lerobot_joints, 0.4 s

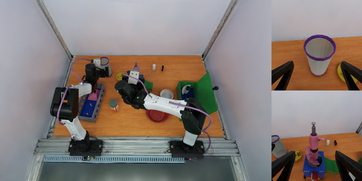R joints 62 101 77 -7 67 29, 347 6 273, 97 -14 -21, -15 -99 -1, 73. L joints -6 103 54 27 0 0, 510 251 155, 92 -10 -37, -10 -99 1, 91. Camera -160 -12 966, 51 2 -86, 1 -100 -1
{"right_j1.pos": 61.5, "right_j2.pos": 101.3, "right_j3.pos": 77.1, "right_j4.pos": -7.2, "right_j5.pos": 66.8, "right_j6.pos": 29.4, "right_grip.pos": 80, "left_j1.pos": -6.2, "left_j2.pos": 102.9, "left_j3.pos": 54.5, "left_j4.pos": 27.1, "left_j5.pos": 0.1, "left_j6.pos": -0.4, "left_grip.pos": 99}

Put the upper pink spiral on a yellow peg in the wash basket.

{"right_j1.pos": 61.7, "right_j2.pos": 101.0, "right_j3.pos": 75.9, "right_j4.pos": -5.9, "right_j5.pos": 68.1, "right_j6.pos": 29.6, "right_grip.pos": 80, "left_j1.pos": -6.2, "left_j2.pos": 102.9, "left_j3.pos": 54.5, "left_j4.pos": 27.1, "left_j5.pos": 0.1, "left_j6.pos": -0.4, "left_grip.pos": 100}
